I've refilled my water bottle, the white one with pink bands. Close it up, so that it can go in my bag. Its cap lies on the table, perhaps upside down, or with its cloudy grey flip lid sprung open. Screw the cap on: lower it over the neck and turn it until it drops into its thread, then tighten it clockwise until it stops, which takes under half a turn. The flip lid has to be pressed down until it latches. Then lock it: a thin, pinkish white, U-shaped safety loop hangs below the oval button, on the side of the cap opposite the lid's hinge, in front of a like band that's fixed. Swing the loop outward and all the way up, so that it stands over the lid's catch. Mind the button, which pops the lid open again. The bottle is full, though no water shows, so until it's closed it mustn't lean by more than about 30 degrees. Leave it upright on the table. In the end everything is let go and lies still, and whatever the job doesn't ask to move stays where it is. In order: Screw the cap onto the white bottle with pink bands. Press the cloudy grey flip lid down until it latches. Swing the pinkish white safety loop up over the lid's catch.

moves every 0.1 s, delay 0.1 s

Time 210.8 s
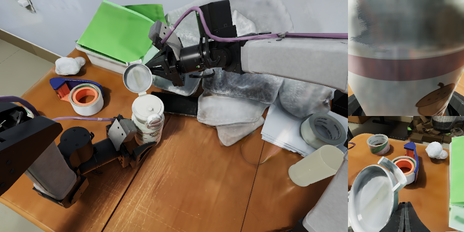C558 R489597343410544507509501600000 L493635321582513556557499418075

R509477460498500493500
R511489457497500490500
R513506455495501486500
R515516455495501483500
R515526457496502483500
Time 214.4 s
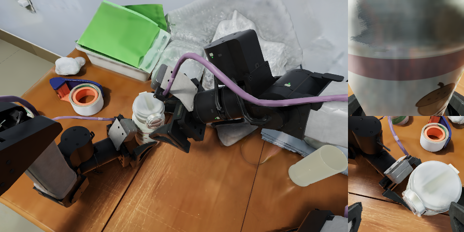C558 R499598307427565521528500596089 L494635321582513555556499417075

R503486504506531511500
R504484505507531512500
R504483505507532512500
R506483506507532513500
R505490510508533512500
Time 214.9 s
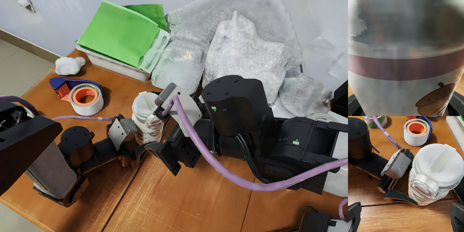C558 R500600302434561545555498584089 L494635321582513555556498417075

R505497513509533512500
R504501516509532512500
R503503518508530511500
R503499518508526511500
R502491516507520511500
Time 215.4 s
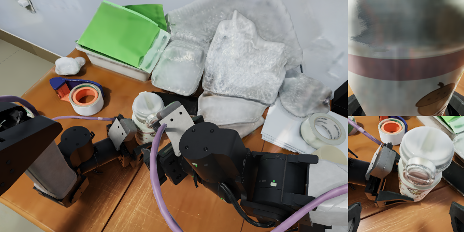C558 R501607302449555566577494564089 L494635321582513555556498417075

R501489513507517511500
R500491511506515510500
R500495508506514509500
R501498507505513508500
R502498507505513508500
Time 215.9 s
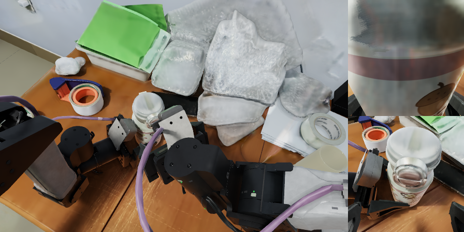C558 R501609304456549575585495553089 L494635321582513556556498417075

R501496507505513508500
R501494507504510507500
R501492507504508506500
R501489506503506506500
R500490505503505506500
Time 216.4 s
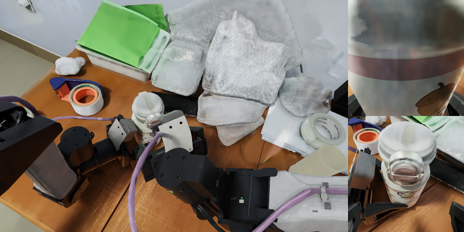C558 R502610305461546579588495546089 L494635321582513556556498417075

R500491505503504505500
R500491505503504505500
R500493503502503504500
R500496502501502502500
R500498501
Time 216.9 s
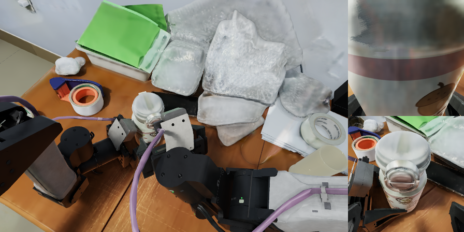C558 R502608306462543582590498544089 L494635321582513556556498417075

hold
hold
hold
R496500503502500501461
R493501506504501502461
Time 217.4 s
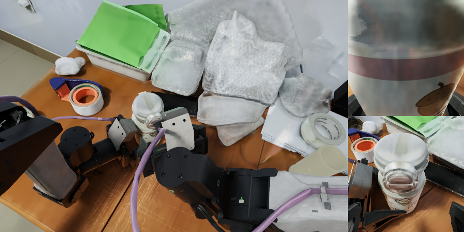C558 R502608306462543582590498543072 L494635321582513556556498417075

R494502506504501502479
R495500507504501501500
R496498508505501502500
R496499508505501501500
R496501508505501501500
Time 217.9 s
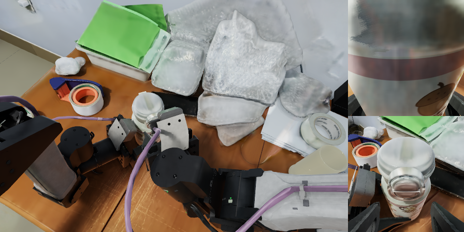C558 R499609308462538584591500542051 L494635321582513556556498417075

R497501508505501501500
R497501508505501501500
R500501507504501500500
R502500505
R503499504
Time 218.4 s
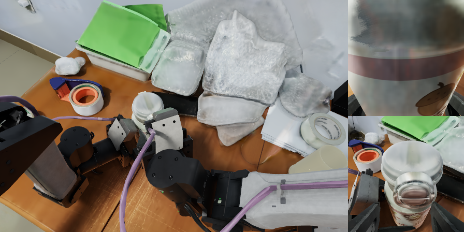C558 R496609309461533586591500541051 L493635321582513556557498418075

R503499504
R503500504
R503500504
R503500504
R503500503
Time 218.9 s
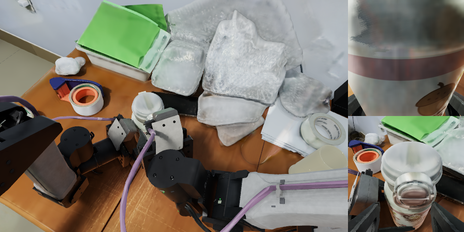C558 R497609309461533586591499541051 L493635321582513556557498418075

R502500503
hold
R500502499
R499502497
R499502497
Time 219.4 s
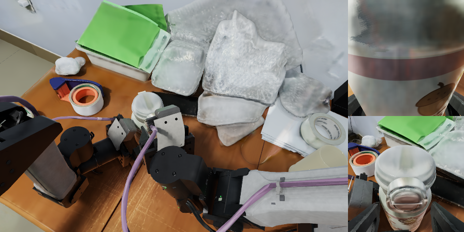C558 R497609311463532587592499540051 L493635321581513556557498418075

R499502498
R500502498
R500502499
R500502499
R500502499
R500502499
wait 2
R499501499499499500485
R499501499499499500485
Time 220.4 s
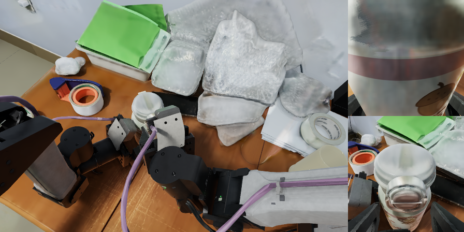C558 R498609311463532587592498540047 L493635321581513556557499418075

R499500499499499500492
hold
hold
hold
hold
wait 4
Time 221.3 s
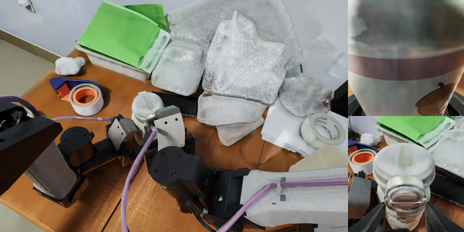C558 R498609311463533587592498540039 L493635321582513556557499418075

hold
hold
R499500499493500497500
R500499498485500494500
R500499497479500491500
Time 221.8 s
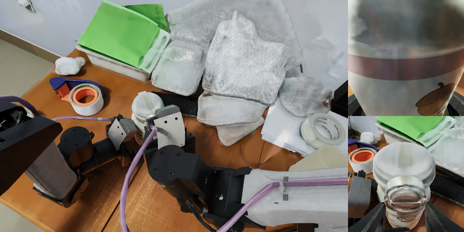C558 R498609311464539585592498540039 L493635321582513556557499418075

R500500496476500490500
R501500495475500490500
R502500495474500490500
R502499494474500490500
R501499494474500490500
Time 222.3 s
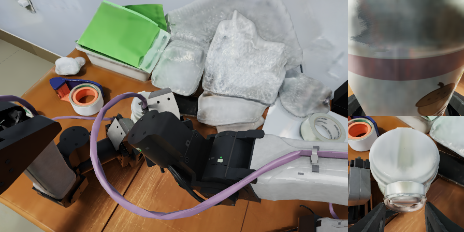C558 R498609310472569567591498541039 L493635321582513556557499418075

R501499495475501490500
R501499495475501490500
R501498495476501490500
R501498495476501490500
R501498495476501490500
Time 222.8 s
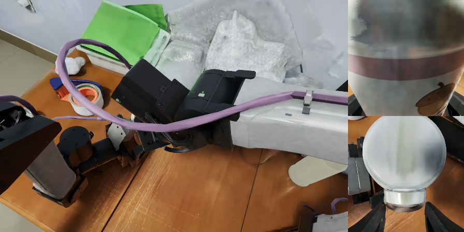C558 R498608309484590540591498541039 L493635321582513556556499417075

R501498495475501490500
R501497495475501490500
R501497495475500490500
R501497495475500490500
R501497495475499490500
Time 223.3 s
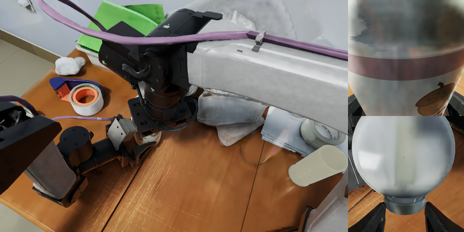C558 R499607308498600508592498540039 L493635321582513555556498417075

R501498495483499493500
R501498495491499496500
R501499496497499499500
hold
L499500501
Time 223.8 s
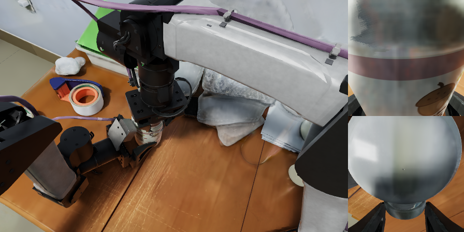C558 R499606308504600495592498539039 L494635320582513555556498417075

L498500502
L498500501
hold
L499500501
hold
hold
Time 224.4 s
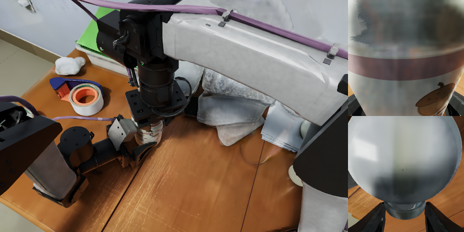C558 R499606308504600495592498539039 L494635320582513555556498417075

L499500501
hold
R499500499499499500524
R499500499499499500524
R501501502501500499514
R504505504502500497500
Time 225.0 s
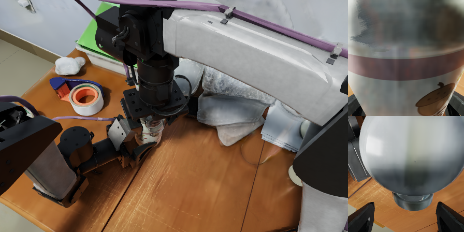C558 R497605306501600492591502540062 L494635320582513555556498417075

R504506505502500497500
R504506505502500497500
R507504498510501500500
R509503491517501504500
R507497488523501509500
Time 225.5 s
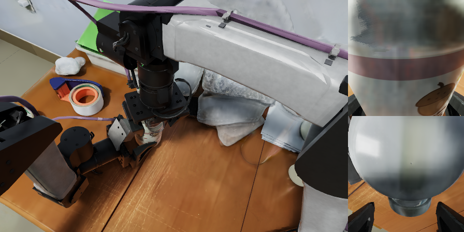C558 R502610304507600494591496542062 L494635321582513555556498417075

R497483495530502516500
R490482504532503520500
R490489508532504519500
R490494510531505518500
R489494510531505519500
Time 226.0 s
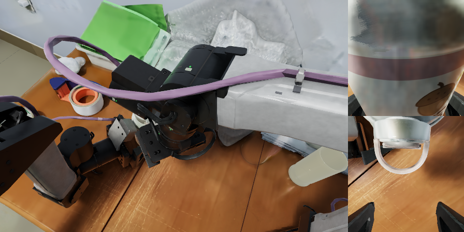C558 R505610297496598521590494544062 L494635321582513556556498417075

R488491514532505520500
R489489517532504521500
R491488522532504522500
R492488524532504522500
R492487525532504522500
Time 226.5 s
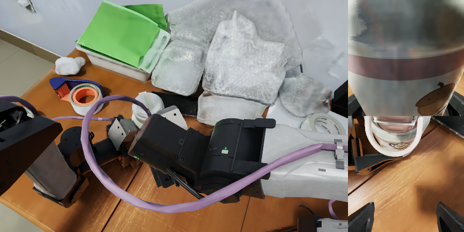C558 R509616297482583553590492543062 L494635321582513556556498417075

R491485524532503522500
R490482525533503523500
R489479525532502523500
R486473522525502521500
R484468521520502519500
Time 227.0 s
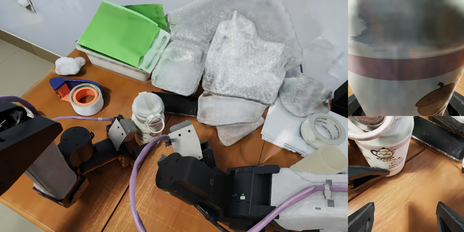C558 R511621302472561574590490542062 L494635321582513556556498417075

R483467520516502517500
R488474519514503514500
R492481517512503511500
R495484518511503510500
R496483516510503510500
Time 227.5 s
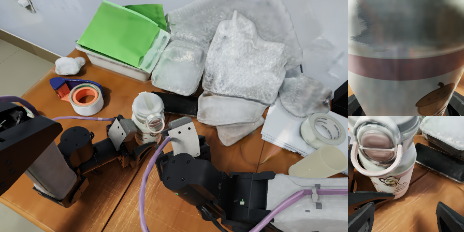C558 R507617306466548581590493542062 L494635321582513556556498417075

R496483513508502510500
R496483509506502509500
R497485508505502508500
R498487507504502507500
R499488506503503507500
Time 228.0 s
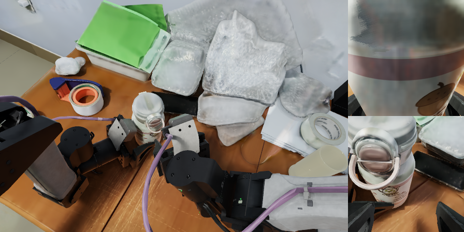C558 R506615308464543583591495542062 L494635321582513556556498417075

R499490505503502506500
R499492503502502504500
R499495502501501503500
R500497501
R500498500
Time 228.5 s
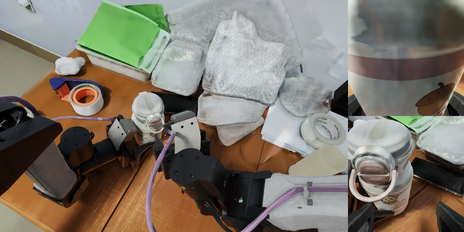C558 R506613309464540584591498540062 L494635321582513556556498417075

hold
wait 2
R500492501
R500486502500501500500
R500481502
R499478501
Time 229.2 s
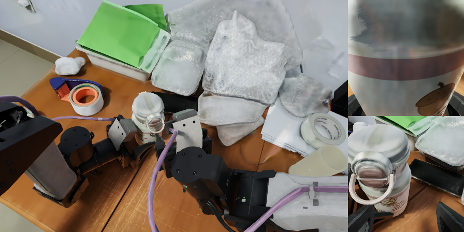C558 R507611309464540584592498540062 L493635321582513556556498417075

R498476502
R497475503
R496478503
R497481504
R498485504
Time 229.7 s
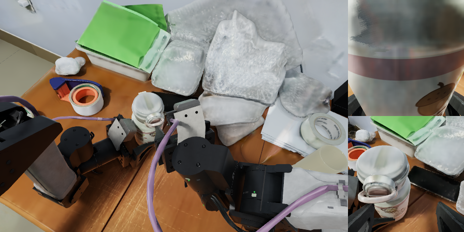C558 R506604310464539585592498540062 L493635321582513556557498418075

R497486505
R496489506
R494492507
R493495507
R491496507
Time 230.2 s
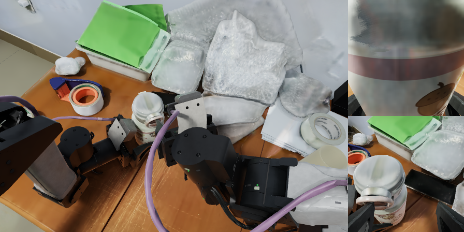C558 R507601312466539586593498537062 L493635321582513556557498418075

R490497508
R490497506
R490497503
R490496502
R490495502
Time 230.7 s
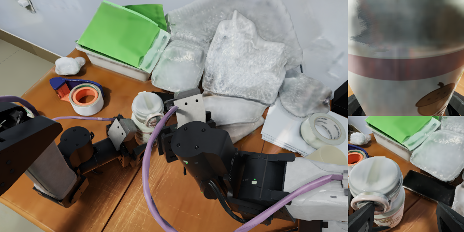C558 R507602314467540585593497538062 L493635321582513556557498418075

R490495502
R490495502500498502500
R492494502
R494495501
R496495501
R497495501
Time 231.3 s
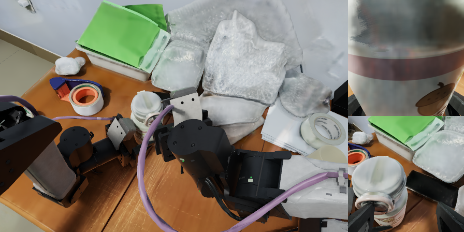C558 R505602314466541585592497539062 L493635321581513557558498418075

R497495501
R498495500
R498495500
R498495500
R498496500
R498496500
R498496500
R499496501
R499496501
R499496501
R499497501
R500497501
R500497501
R499497501
R503495492501500502528 L501500499500501500516
R507494484501500501528 L501500499500501500516
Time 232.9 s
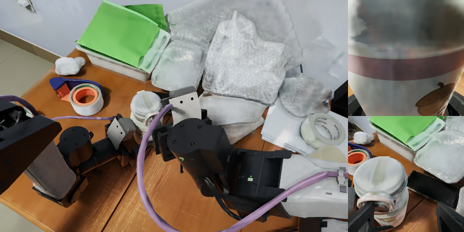C558 R505601314465541584592497539075 L493635321581513557558498419075

R511493476501500501515 L501500499500501500514
R518504471499501495500 L498498503
R524518470497501489500 L488493498497498501500
R529529471495502484500 L479490492496498503500
R529536480495502481500 L473483487495498505500
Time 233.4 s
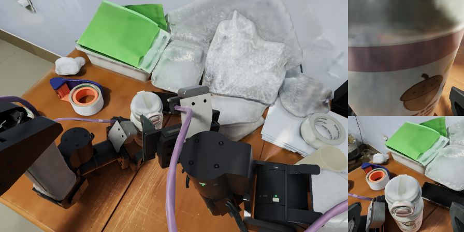C558 R503588305457529585590513541089 L492637317582518554555498417089

R528539488495502480500 L472473490496498506500
R525541495496502479500 L481474498500498504500
R522541495496501480500 L484476499499498504500
R521539495497500480500 L485484497497498505500
R520538495497500481500 L483485495496498506500
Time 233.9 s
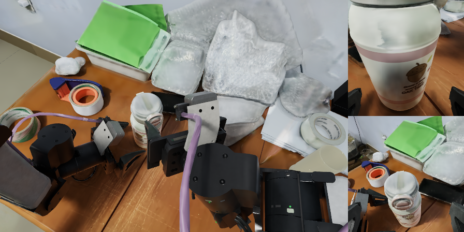C558 R505589303459531586591512539089 L485631313581525553555498417089

R518534495497500482500 L486484500498498504500
R513524496498500486500 L488486501498498503500
R509515497498500490500 L489490500497498503500
R507511498499500492500 L489489499498498503500
R505508499499500494500 L489486501499497503500
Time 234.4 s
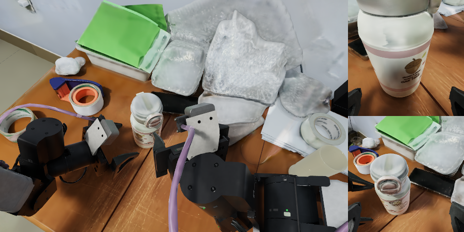C558 R509597302464538585592501538089 L482627310579533551555497416089

R502504499500500497500 L489486501500497502500
L489486501499497502500
L489487501499497502500
L491488502
L493490503
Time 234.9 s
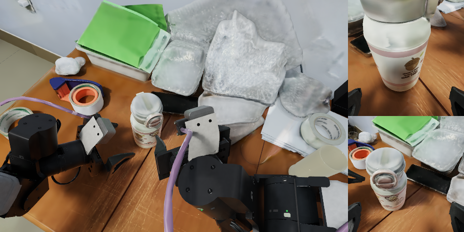C558 R510598302465539585592498539089 L480625309578537550555497417089

L494492504
L494491505
L495490506503498499500
L496490505503498499500
L498492503
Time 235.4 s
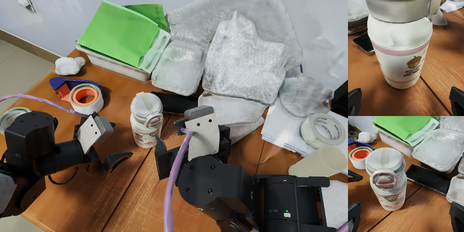C558 R510598302465539585592498538089 L478624309577537551556497417089

L499494502
L499497502
hold
hold
hold
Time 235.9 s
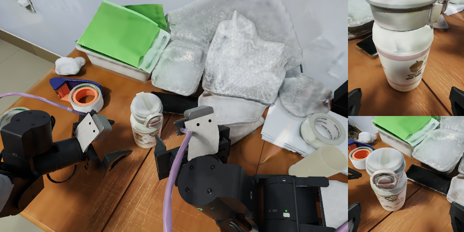C558 R510598302465539585592498539089 L478623310577536552556498417089

hold
hold
hold
hold
hold
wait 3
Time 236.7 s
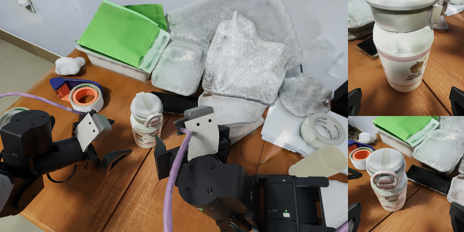C558 R510598302465539585592498539089 L478623310577536552556499417089

hold
hold
hold
hold
hold
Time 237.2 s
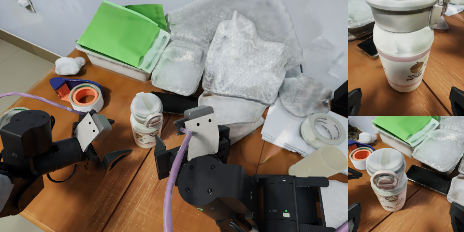C558 R510598302465539585592498539089 L478623310577536552556499417089

done
